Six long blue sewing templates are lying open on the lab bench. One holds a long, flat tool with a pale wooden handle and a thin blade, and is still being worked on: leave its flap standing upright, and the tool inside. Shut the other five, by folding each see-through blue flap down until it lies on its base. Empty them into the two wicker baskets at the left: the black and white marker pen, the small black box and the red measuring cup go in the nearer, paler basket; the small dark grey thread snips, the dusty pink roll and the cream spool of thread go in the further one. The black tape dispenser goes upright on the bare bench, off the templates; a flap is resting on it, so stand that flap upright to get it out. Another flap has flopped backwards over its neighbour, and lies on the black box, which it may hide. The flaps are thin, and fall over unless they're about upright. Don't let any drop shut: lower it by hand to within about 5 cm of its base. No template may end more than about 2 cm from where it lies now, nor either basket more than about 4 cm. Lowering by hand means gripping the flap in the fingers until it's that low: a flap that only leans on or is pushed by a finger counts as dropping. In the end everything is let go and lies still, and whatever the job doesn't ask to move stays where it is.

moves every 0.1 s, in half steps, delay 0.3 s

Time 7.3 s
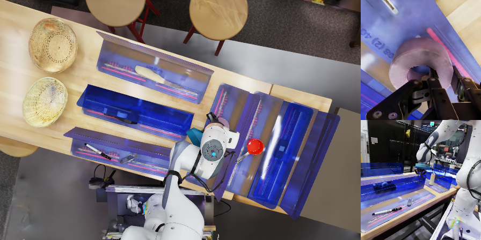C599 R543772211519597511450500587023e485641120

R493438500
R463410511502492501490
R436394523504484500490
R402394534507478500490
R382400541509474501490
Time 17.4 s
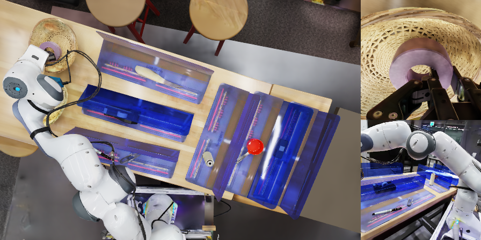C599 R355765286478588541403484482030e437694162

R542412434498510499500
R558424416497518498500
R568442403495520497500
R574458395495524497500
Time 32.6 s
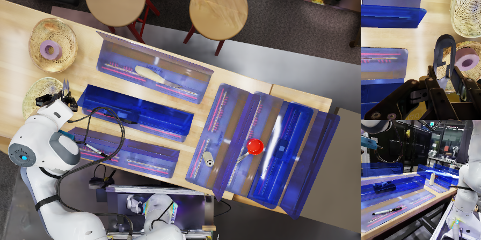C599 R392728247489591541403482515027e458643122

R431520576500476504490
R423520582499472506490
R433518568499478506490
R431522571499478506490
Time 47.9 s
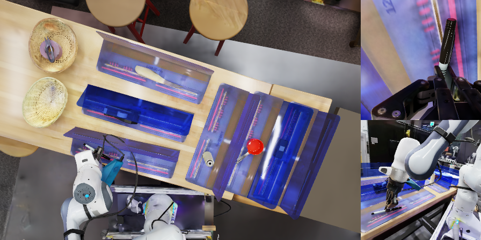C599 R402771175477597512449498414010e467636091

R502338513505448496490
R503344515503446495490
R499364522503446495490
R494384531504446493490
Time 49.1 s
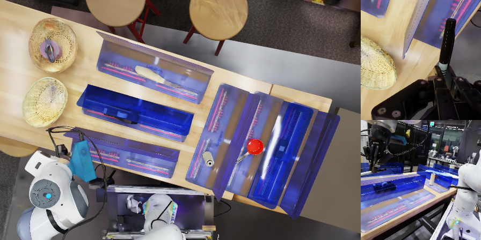C599 R390726189471595495522502403010e471636092

R458548582501464491490
R456550585501464491490
R455552587501464491490
R454552589501464491490
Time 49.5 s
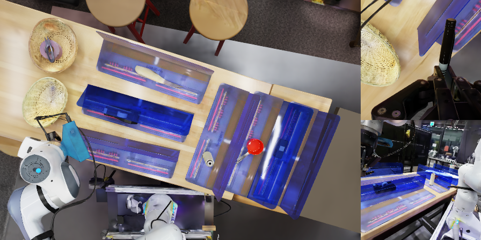C599 R383732198472596490539502408010e464638107

R455554590501464491490
R454554589501464491490
R454554589501464491490
R453552590501464491490
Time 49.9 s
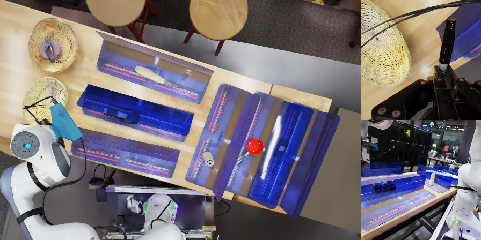C599 R377738207474596486553502415010e457642119

R451552589501464491490
R452558588501470494490
R454566584501478494490
R459570580501484494490
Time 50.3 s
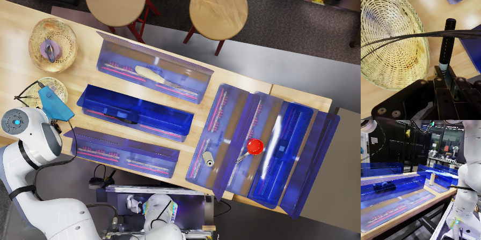C599 R369745218478596482567502426010e449650132

R469580563500490493490
R478580547501494494490
R487568531501496494490
R491560523503498495490
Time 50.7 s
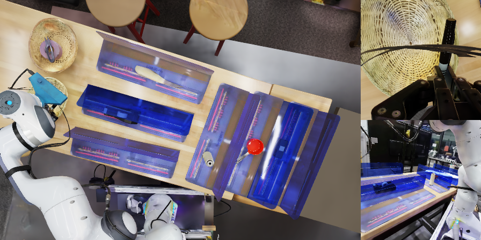C599 R362756227480596480574501433010e442661144

R496548519505500496490
R497542517505502496490
R500538516506502494490
R503528515506502494490
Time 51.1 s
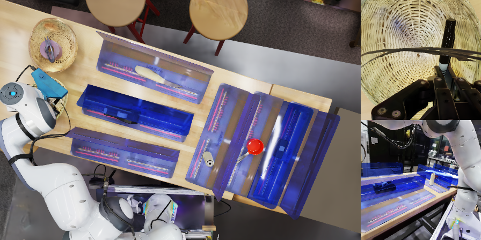C599 R360765228481596478575500434010e440667148

R503526515507502495490
R503522515506502497490
R504524514506502497490
R505526512505502496490
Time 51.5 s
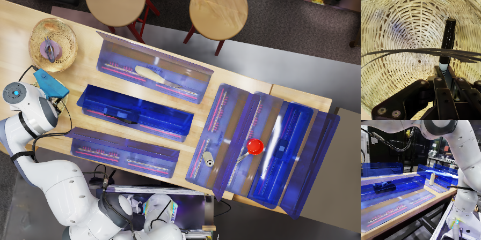C599 R359769228482596478576499434010e439669149

R504528509505502496490
R506524510505500496490
R506518510505500496490
R507512511506500497490
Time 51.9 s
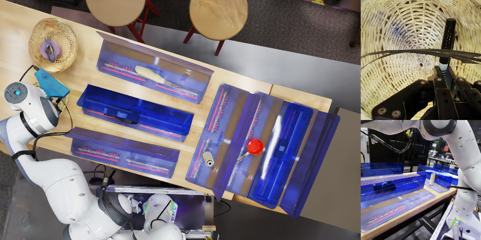C599 R359771228481596478575500434010e438670150

R506508513506502497490
R506506513506502497490
R507506511505502496490
R507506508505502496490
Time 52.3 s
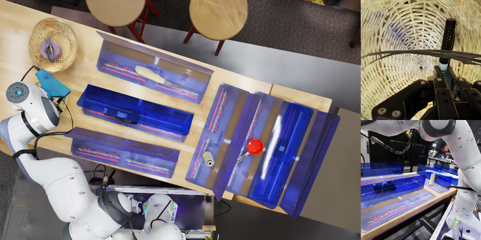C599 R359773228481596478576500434010e438670150

R506504506
R505502503
R504502500
hold
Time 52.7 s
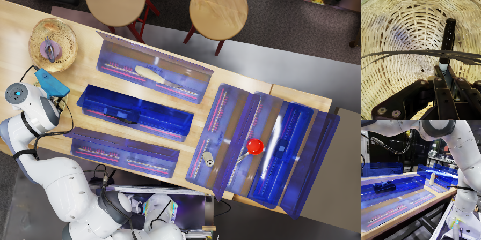C599 R359773230483597480576500435010e438670150

hold
hold
hold
hold
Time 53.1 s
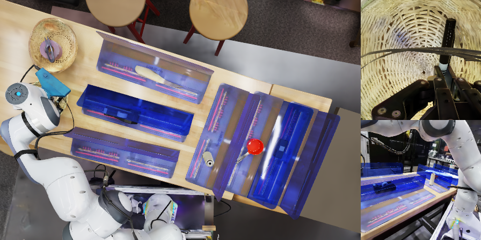C599 R360774230483597481575500434010e438670150

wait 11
R501498498500500500514
R501498498500500500514
R505466503500500500514
R508434509500500500506
R518402506502506497500
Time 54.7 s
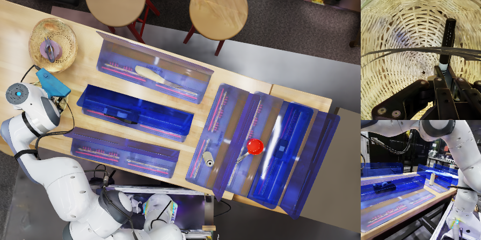C599 R360774230483597481575500434021e439670150

R528380500502514492500
R543372486504526486500
R556372470505536480500
R572398456506540478500
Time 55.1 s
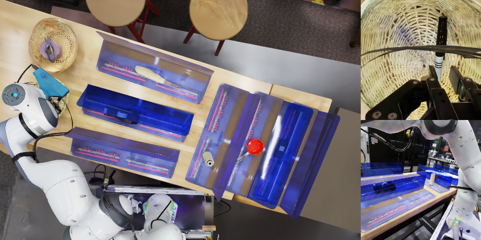C599 R361764231483597483573501432024e440666147

R581422443507540476500
R578446441505534480500
R583462437505534480508
R584468438507534481508
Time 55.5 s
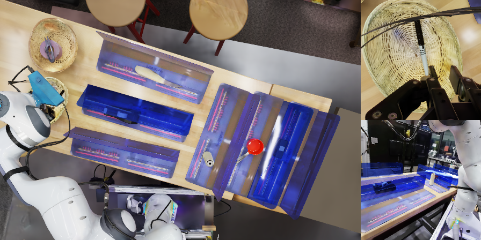C599 R368747228489599490560499420024e445657139

R585472440508534482505
R585470440510534483504
R584468442511534485500
R580466445511532485500
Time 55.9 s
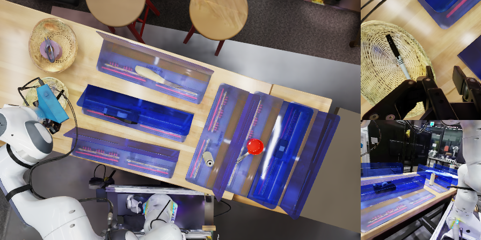C599 R381742219499600494544495410033e451647128

R580466445511534485500
R580466445511534485500
R579466444511534485500
R580464442509534484508
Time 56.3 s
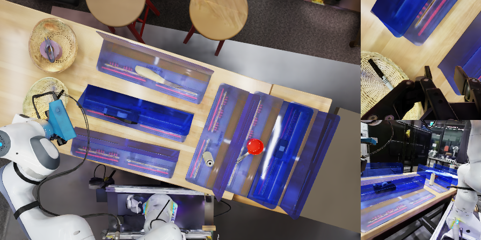C599 R391739212506600497530496405037e456642119

R582462441510534483508
R581460443509534484506
R582462441509534484500
R582462441508536482500
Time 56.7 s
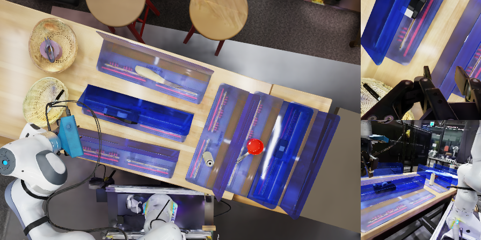C599 R403735204513599501513499401045e462638109

R579464444507534483500
R575488446510534483500
R570512450510536483500
R562524457509532484500
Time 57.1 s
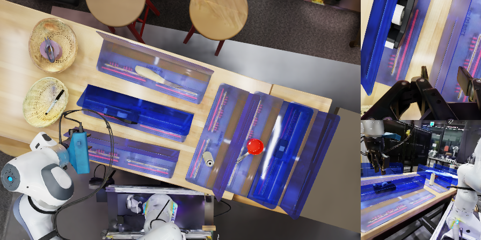C599 R414732196522597502497503400045e468636100

R551534472505524487500
R538534485504516493500
R527532497505510496500
R515522506505506499500
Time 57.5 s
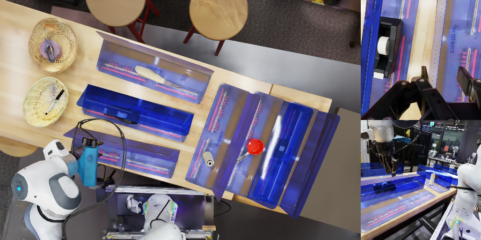C599 R424736188530595502482508402045e471636095

R510516510504504500500
R505510512
R504508514
R503508515
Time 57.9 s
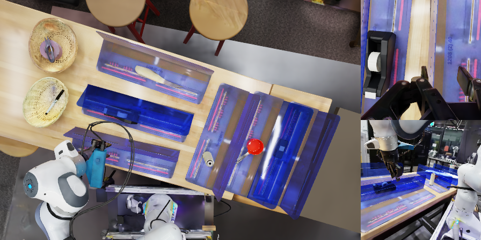C599 R428742186533594501478509403045e471636094

R502508517
R502508517
R501508519
R499504518
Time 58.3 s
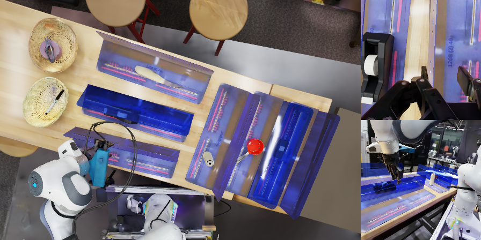C599 R429745186533594501478509403045e471636094

R496498519
R495494520
R495492520
R495492520
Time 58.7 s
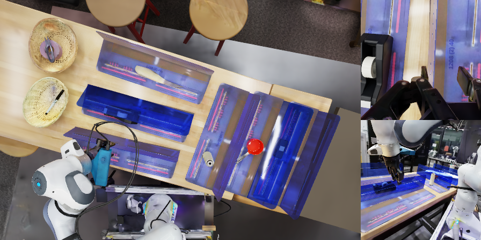C599 R430747186533594502478509403045e471636094

R495492520
R494492518
R494492515
R493494512
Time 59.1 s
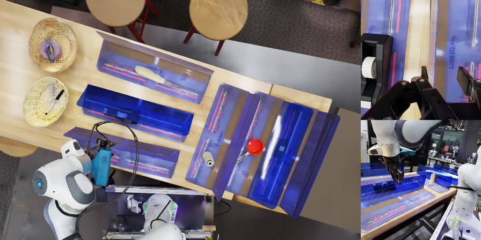C599 R430747186532595502478510403045e471636094

R495498509
R498500503
R500502500
hold
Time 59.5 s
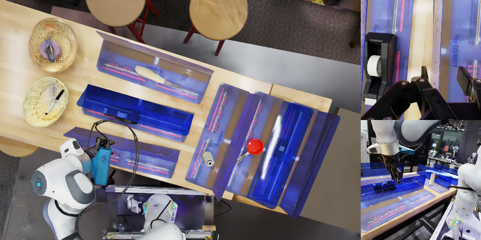C599 R430745188532595503478511403045e471636094

hold
hold
R502498497
R502498497
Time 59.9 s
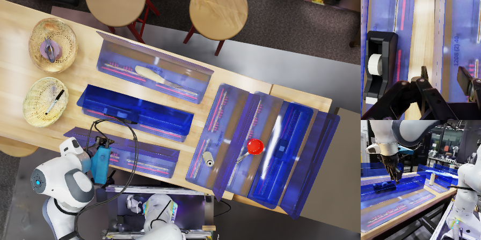C599 R429746189532595503478510403045e471636095

R502498497
R502498497
hold
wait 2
R499496502497500501486
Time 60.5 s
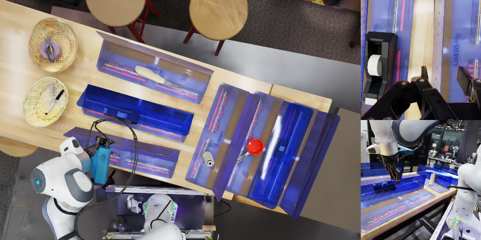C599 R429746188532595502478510403045e470636095

R500494504495502501486
R499494506495502501460
R499498506496500502468
R498504503496500502470
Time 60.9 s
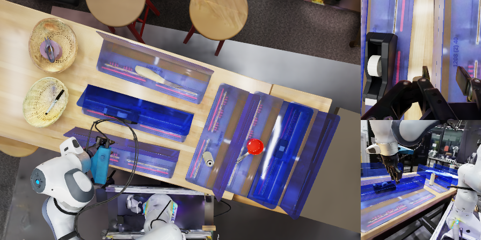C599 R430745188533595502477510403032e470636096

R497506501496500502479
R497506501496500502488
R497506501
R497506501
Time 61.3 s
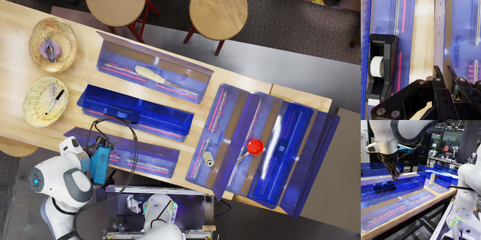C599 R430745189533594502477510403003e470636096

R497506501
R497506501
R496506500
R497506498
R497506498
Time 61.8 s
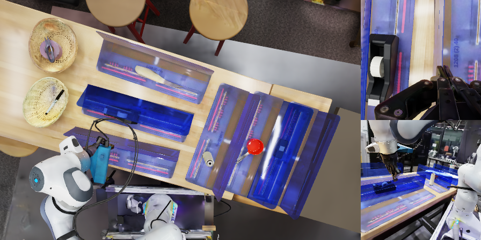C599 R430744189533594501477509403003e470636096

R495506493502500501498
R494506490504500500498
R492508482514500499498
R491508472523500497498
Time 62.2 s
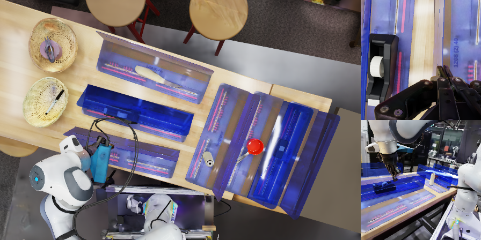C599 R430744189532595500477508403003e470636095

R487512458536500493498
R488516449547498490498
R488522440554498490498
R490526437562498489498
R493532436563496490498
R494534439565496491498
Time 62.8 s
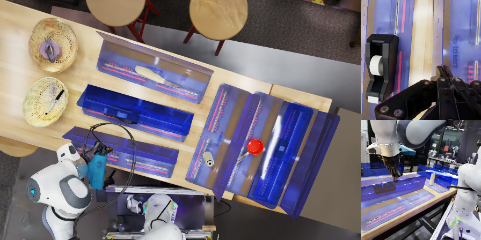C599 R428745184537592514477523406003e472636090

R496538442565496491498
R497542445563496490498
R498544451563496490498
R499544458562494492498
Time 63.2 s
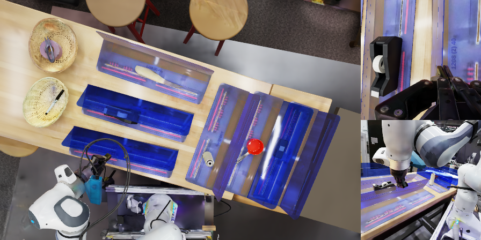C599 R425749176544581538480550416003e473637081

R499544465561496491498
R502542473556496491498
R503532483545498494498
R501528491538498494498
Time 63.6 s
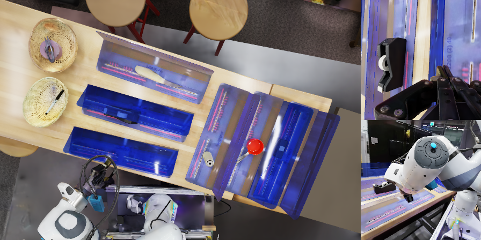C599 R424756168548564560485573434003e469637078

R500524496535498495498
R498522499533500496498
R496516502525500496498
R494514503523498497498
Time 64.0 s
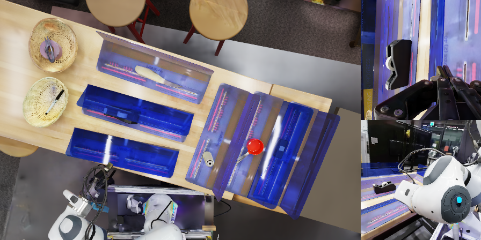C599 R424761164550548572489586450003e461637085

R493512505522498499498
R493514505524498498498
R493510505519498499498
R492508507516498500498
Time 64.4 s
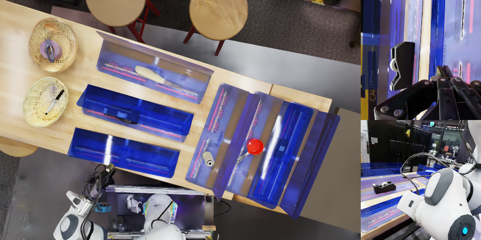C599 R424764163551541576491590458003e455638094

R492506507516496500498
R491502508513496501498
R491500508511496502498
R491498508508496502498
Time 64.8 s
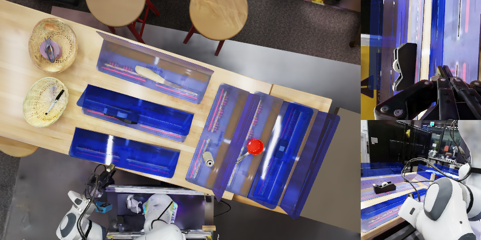C599 R424765162553535577492593463003e451640103

R491496508507494504498
R492496509507494504498
R492494509507494504498
R493494508505494503498
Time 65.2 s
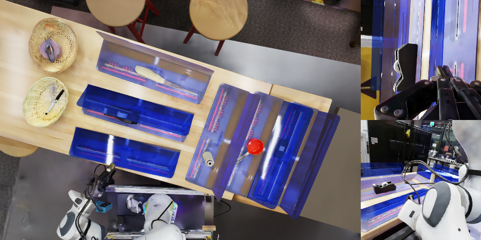C599 R424766162553533578493593465003e449641107

R497494505
R501494503
R502494501
R503494502
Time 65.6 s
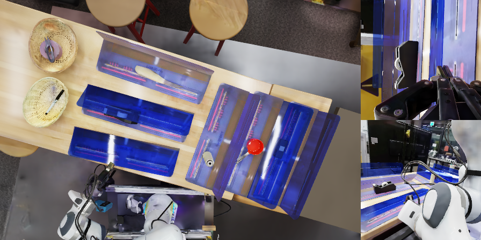C599 R423766163551533579492594467003e448641107

R503494502
R503494502
R503494502
R502494501
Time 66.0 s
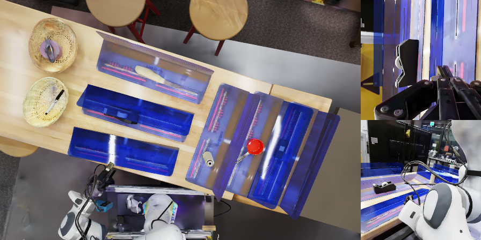C599 R423766163551532580492594467003e449641107

R502494501
R502494501
R502494501
R500496500
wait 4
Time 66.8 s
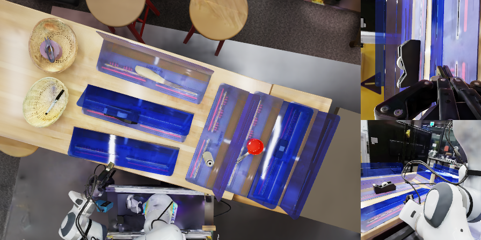C599 R423765163550532580492594468003e449641106

hold
R499502497498502499514
R499500497498502499514
R501500498498502499512
hold
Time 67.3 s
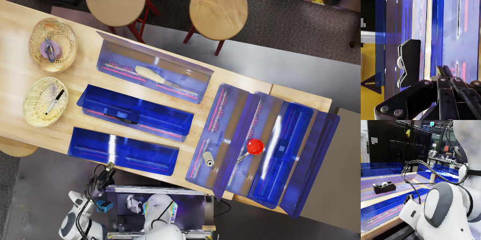C599 R423765163550532580492594468004e449640106

R502504497
R500504496
R500504496
R499504497
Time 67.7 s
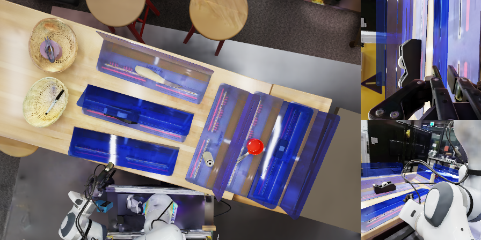C599 R423765164550531581492594468016e449640105

R498504499
hold
hold
R498504496
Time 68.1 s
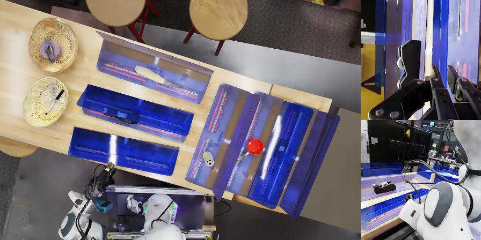C599 R424765163551532580492594468016e449640105

R498504492
R492500470
R488496449
R504484477497498501504
R525470512496498500500
R530468531
